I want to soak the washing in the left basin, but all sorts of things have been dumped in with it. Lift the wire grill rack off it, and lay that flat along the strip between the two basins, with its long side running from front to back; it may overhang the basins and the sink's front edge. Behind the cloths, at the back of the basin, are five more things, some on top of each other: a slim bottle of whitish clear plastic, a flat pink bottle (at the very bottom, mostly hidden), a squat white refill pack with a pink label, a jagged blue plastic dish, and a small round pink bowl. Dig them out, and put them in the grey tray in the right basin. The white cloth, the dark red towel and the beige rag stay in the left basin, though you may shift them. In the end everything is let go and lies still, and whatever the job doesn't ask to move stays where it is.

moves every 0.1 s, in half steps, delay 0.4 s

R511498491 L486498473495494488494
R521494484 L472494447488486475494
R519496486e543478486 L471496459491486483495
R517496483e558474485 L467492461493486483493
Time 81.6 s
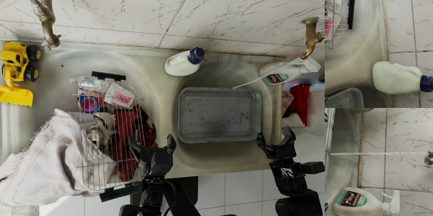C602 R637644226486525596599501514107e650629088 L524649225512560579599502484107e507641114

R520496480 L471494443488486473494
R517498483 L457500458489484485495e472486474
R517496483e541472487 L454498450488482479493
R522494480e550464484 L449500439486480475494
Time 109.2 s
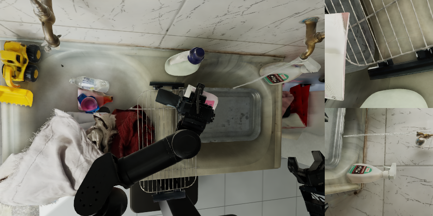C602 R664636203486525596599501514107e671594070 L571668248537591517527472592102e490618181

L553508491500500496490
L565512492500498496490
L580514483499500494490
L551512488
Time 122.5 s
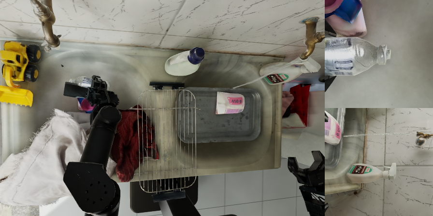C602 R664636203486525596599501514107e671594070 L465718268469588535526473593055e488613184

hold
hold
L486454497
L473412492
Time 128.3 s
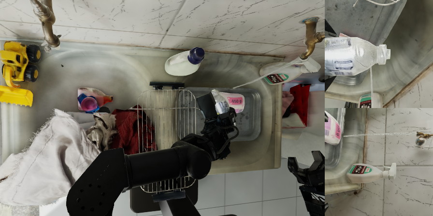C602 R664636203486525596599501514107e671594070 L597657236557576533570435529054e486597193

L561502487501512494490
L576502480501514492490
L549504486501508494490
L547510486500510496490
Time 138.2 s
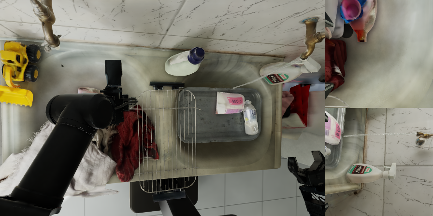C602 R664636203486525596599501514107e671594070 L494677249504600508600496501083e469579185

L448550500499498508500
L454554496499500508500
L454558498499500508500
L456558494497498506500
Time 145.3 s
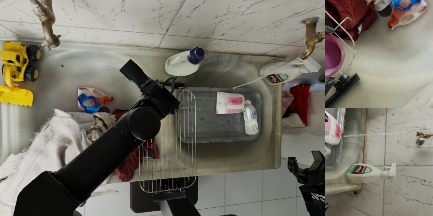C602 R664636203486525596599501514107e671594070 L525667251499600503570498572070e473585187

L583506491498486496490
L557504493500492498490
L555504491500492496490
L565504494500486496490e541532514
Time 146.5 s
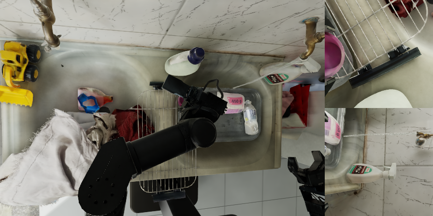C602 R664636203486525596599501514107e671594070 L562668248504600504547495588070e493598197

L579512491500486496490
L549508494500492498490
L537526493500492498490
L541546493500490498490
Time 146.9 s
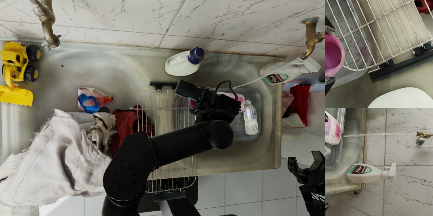C602 R664636203486525596599501514107e671594070 L576670247506600505537494593070e505602200

L550552484498492498490
L531534491498494500490
L516532495e523530484
L508536499e516532481
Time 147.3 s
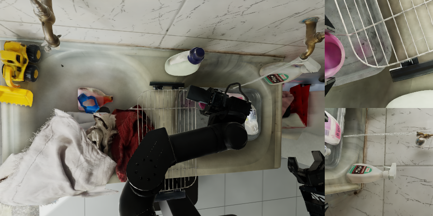C602 R664636203486525596599501514107e671594070 L586675246507600506530492595070e515606200

L509540491498498498490
L508530495
L506524497498498500490
L504520498
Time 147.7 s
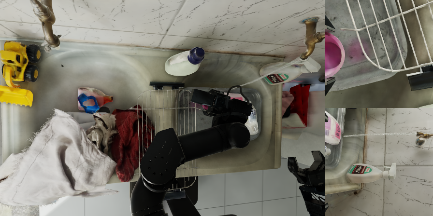C602 R664636203486525596599501514107e671594070 L590682245507600506528493596070e521611198

L504516498
L504514496
L506512497
L504512498500498498490
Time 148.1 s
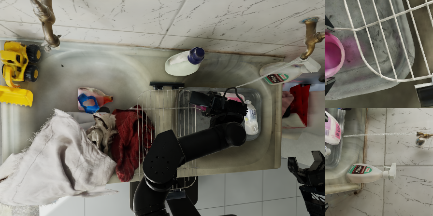C602 R664636203486525596599501514107e671594070 L591687245507600505527493596070e523614196

L504512498
L502510496
L502504498
hold
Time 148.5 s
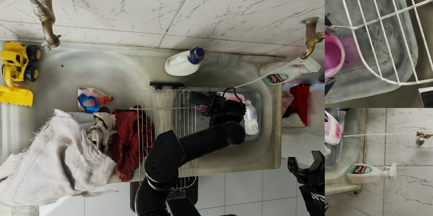C602 R664636203486525596599501514107e671594070 L592689245508600506526493596070e524615195

hold
hold
hold
L502500498500500500515
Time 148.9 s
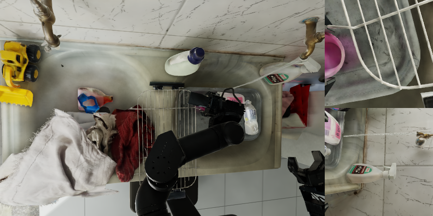C602 R664636203486525596599501514107e671594070 L592690244508600505526493596070e524615195

L502498498500500500515
L500498500500500500513
hold
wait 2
L486460495500504502490
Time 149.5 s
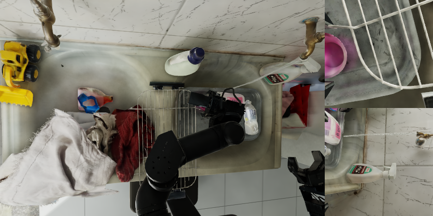C602 R664636203486525596599501514107e671594070 L592690244508600505526493596083e525615195

L475420492500508504490
L446412495501520508460
L423424489499530512460
L414450495499526512460
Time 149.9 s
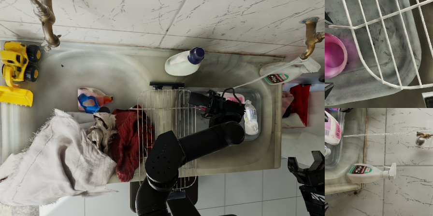C602 R664636203486525596599501514107e671594070 L591688243508600504527494596081e522613196

L421468503499520510477
L427480504499518510489e441454505
L427486508499518508500e444454501
L425488514499518508500
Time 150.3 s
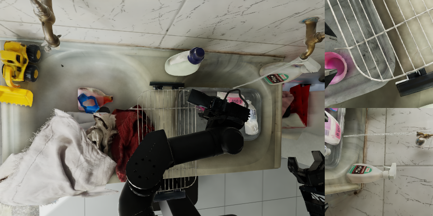C602 R664636203486525596599501514107e671594070 L580674240503600501541498591039e511606199

L421492513499516508500
L449494508499510506500
L449494508499510506500
L439494509497514506500
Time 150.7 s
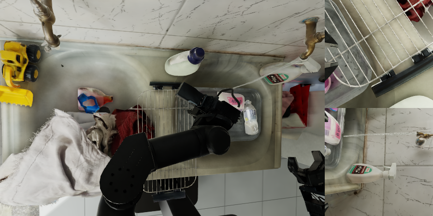C602 R664636203486525596599501514107e671594070 L566670241497600500554502584023e499598199

L421494513497514508500
L447496509499508506500
L447496509499510506500e474470494
L437494509499516508500e471466491
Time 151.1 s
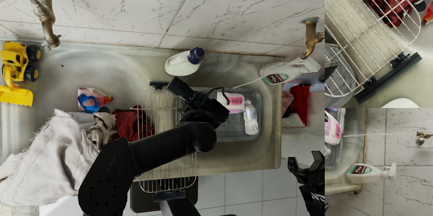C602 R664636203486525596599501514107e671594070 L553669242492600499563506577023e490594197

L418490517499514510500
L447494511499508506500
L447496509499508506500
L435496508499516506500
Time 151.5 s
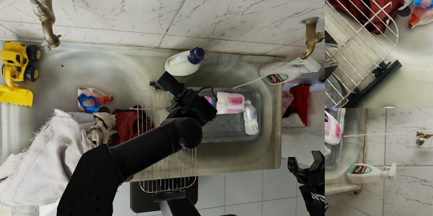C602 R664636203486525596599501514107e671594070 L544668243489599498569509572023e484590195

L419494513499516508500
L449496510499508506500
L449500510499506506500e488476495
L435504508497514506500e487474493
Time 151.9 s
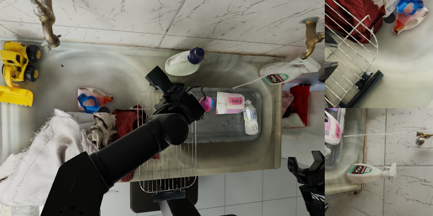C602 R664636203486525596599501514107e671594070 L530667245484599499577513563023e479585192

L423502511499514508500
L425508512499512508500
L425516508497512508500
L431516508499510508500
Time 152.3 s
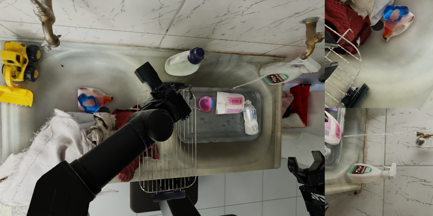C602 R664636203486525596599501514107e671594070 L521668246480598499581517556023e475583190

L435522506499510506500
L435530504497512506500
L440530503497508506500e500492502
L444536501497508506500e502496504
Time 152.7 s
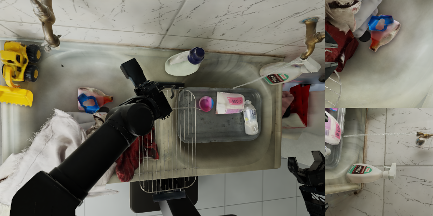C602 R664636203486525596599501514107e671594070 L505670247475597500586522547023e472580188

L442540503499510506500
L448540502499508506500
L452548496498506504500
L454556496498506504500
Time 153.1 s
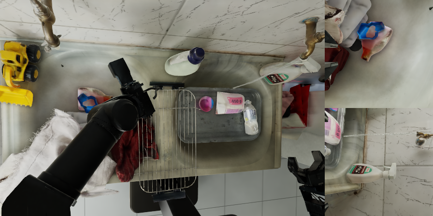C602 R664636203486525596599501514107e671594070 L494676248472596501588525539023e472580187

L452558494497506506500
L457560492498504504500
L458564494498504502500
L460562493498504504500
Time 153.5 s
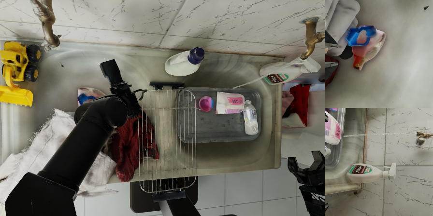C602 R664636203486525596599501514107e671594070 L485684249470595503590527535023e473582188

L474542494
L478534494498502502500
L478532496
L478532494498502504500
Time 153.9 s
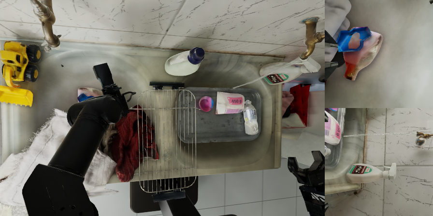C602 R664636203486525596599501514107e671594070 L477696249469595504591529531023e476587190

L482526496
L488522497
L488518497500502502500
L490514497
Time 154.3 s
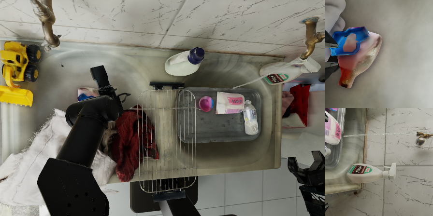C602 R664636203486525596599501514107e671594070 L473703248468595503591530530023e480591191

L490512497
L490512497
L492512497
L492510497
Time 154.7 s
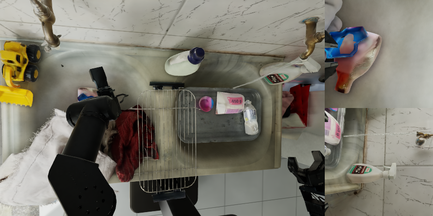C602 R664636203486525596599501514107e671594070 L471707248467594503591531528023e482594192

L494508499
L496504498
hold
hold
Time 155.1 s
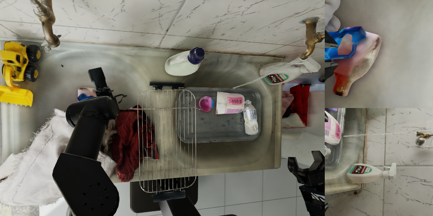C602 R664636203486525596599501514107e671594070 L469709248467594504591531528023e483596192

L496500500
L496500500
hold
hold
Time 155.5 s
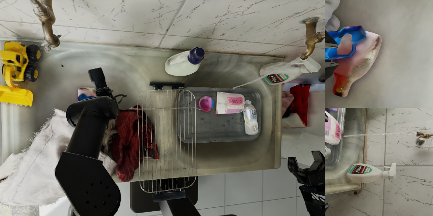C602 R664636203486525596599501514107e671594070 L469710248467594503591531528023e485597192

hold
L496520500
L494536499
L496540496
L496532498498502502500
L496526498
L500520500
L498516498
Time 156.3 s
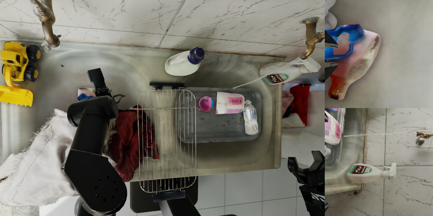C602 R664636203486525596599501514107e671594070 L468715248467594504591531528023e488600193

L500514500
L500512500
L502512500
L500512498
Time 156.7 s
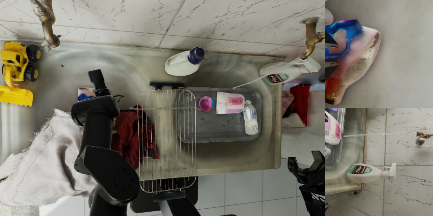C602 R664636203486525596599501514107e671594070 L467718248466594503591532528023e494605193

L502506498500500500477
L502500498500500500477
L504498502500500498488e504502500
L504498504500500498495e512506501
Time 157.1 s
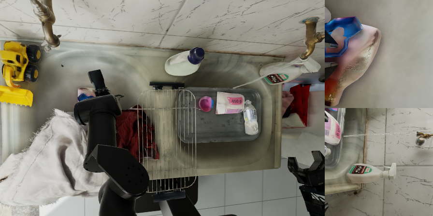C602 R664636203486525596599501514107e671594070 L467721248466594503591532528023e499609193

L508502503500498498495
L508504501
L508504499
L506504499e496496502
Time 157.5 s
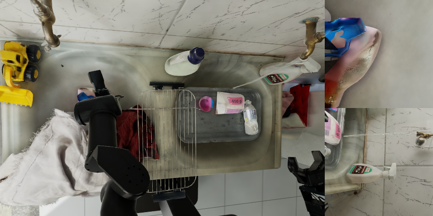C602 R664636203486525596599501514107e671594070 L466721248466594503591532527005e500610193

L508502501
L504502498
L506502499
L511464509
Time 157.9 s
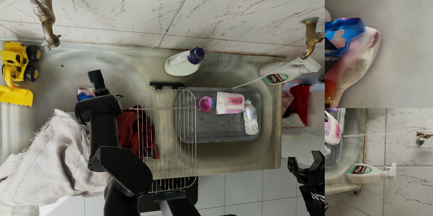C602 R664636203486525596599501514107e671594070 L466721248466594503590532529005e501611193

L513456509
L520422528503500494496
L523402530
L521382540
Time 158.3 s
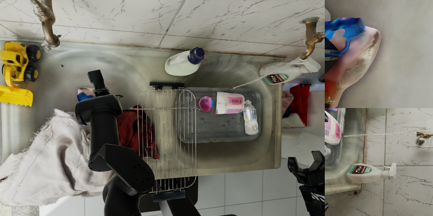C602 R664636203486525596599501514107e671594070 L466720246464593502590534527005e498607194

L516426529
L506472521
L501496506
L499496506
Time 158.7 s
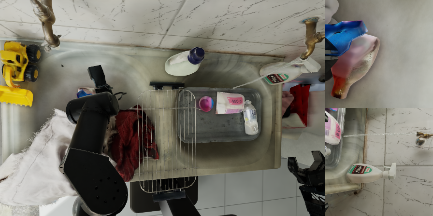C602 R664636203486525596599501514107e671594070 L469702250466594501590533527002e486595194

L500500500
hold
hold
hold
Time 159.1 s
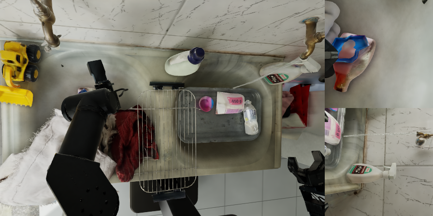C602 R664636203486525596599501514107e671594070 L470699252467594502591532527000e483590194

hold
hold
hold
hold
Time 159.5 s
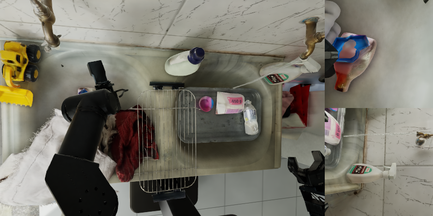C602 R664636203486525596599501514107e671594070 L470699251467594503591531527000e483590194

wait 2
L498530498501506506516
L497560494503512512516
L501556488499510510513
L501548488499508510500
L496544496503508510500
L501546490501510508500
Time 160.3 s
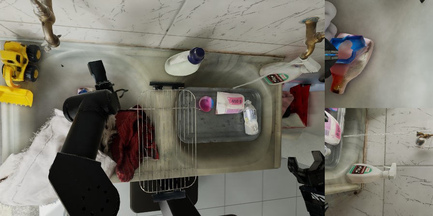C602 R664636203486525596599501514107e671594070 L470702252464593505591534525008e484592194

L499536492499508508500
L500522496500504504500
L498518498
L494516499
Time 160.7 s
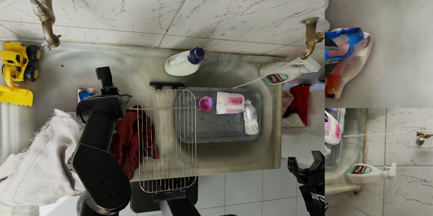C602 R664636203486525596599501514107e671594070 L469712251458590509589540520015e489598194

L494516499
L496514500
L496512500
L498512500
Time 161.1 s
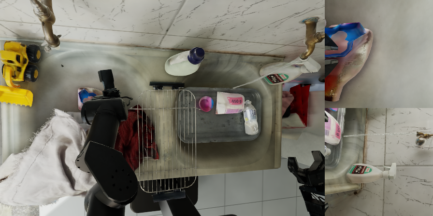C602 R664636203486525596599501514107e671594070 L469717250456589510589542518015e493603194

L496512500
L496512500
L498506500
hold
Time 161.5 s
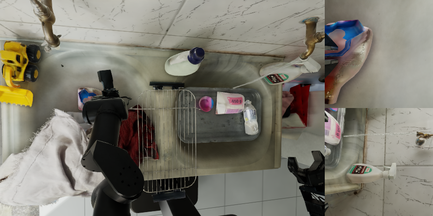C602 R664636203486525596599501514107e671594070 L468720251456589510589542518015e496606194

hold
hold
hold
L500502500500500500485
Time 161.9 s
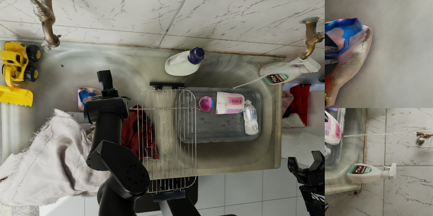C602 R664636203486525596599501514107e671594070 L467721251456589510589542518015e498608194

L500504500500500500485
L500504498500500500493
L502504498500500500495
hold
hold
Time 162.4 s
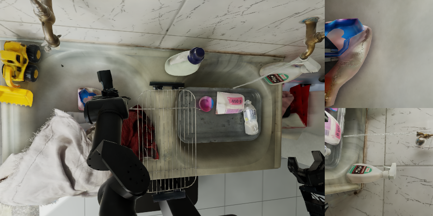C602 R664636203486525596599501514107e671594070 L467721251456589510589542518007e499608194

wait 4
L508458503
L515412507
L520382522
L524380526
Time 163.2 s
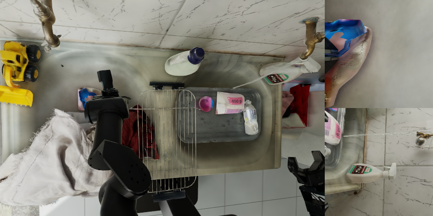C602 R664636203486525596599501514107e671594070 L467721251455589510589543518005e496605194

L515428517
L507472513
hold
hold
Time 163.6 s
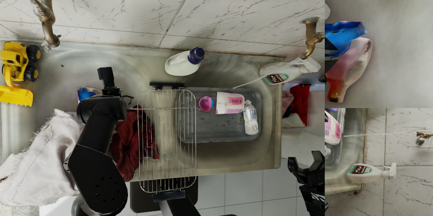C602 R664636203486525596599501514107e671594070 L469705251454589509588544517005e486595194

hold
hold
hold
hold
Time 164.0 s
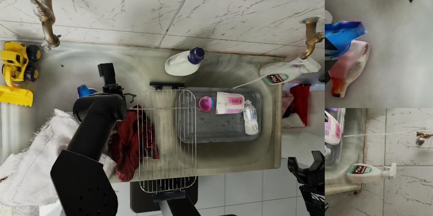C602 R664636203486525596599501514107e671594070 L471699253455589510589543517005e482588194

hold
L526460498498504498496
L554422499498508498497
L574406504500510496497
L578410501499510494496
L581422495499508494496
L583428493500508496496
L577448489498508496497
L569462490498508496497
